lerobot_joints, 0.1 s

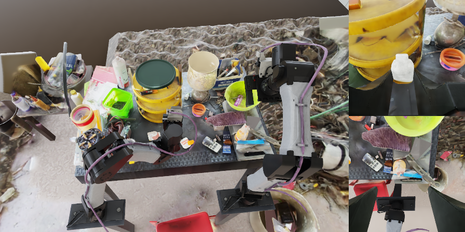R joints -11 86 110 -88 -4 -9, 276 -354 300, 46 -1 -89, -1 -100 1, 87. L joints -59 114 57 50 -55 -2, 365 -30 126, 100 -6 -7, -7 -100 -6, 33. Camera -162 -7 924, 55 -3 -84, -9 -100 -2
{"right_j1.pos": -10.6, "right_j2.pos": 86.0, "right_j3.pos": 110.4, "right_j4.pos": -87.5, "right_j5.pos": -4.2, "right_j6.pos": -9.2, "right_grip.pos": 100, "left_j1.pos": -59.0, "left_j2.pos": 114.3, "left_j3.pos": 57.2, "left_j4.pos": 50.5, "left_j5.pos": -55.4, "left_j6.pos": -2.1, "left_grip.pos": 38}

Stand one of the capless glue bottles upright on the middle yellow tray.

{"right_j1.pos": -10.6, "right_j2.pos": 86.0, "right_j3.pos": 110.4, "right_j4.pos": -87.5, "right_j5.pos": -4.2, "right_j6.pos": -9.2, "right_grip.pos": 100, "left_j1.pos": -58.2, "left_j2.pos": 116.0, "left_j3.pos": 59.8, "left_j4.pos": 50.7, "left_j5.pos": -54.8, "left_j6.pos": -0.8, "left_grip.pos": 21}
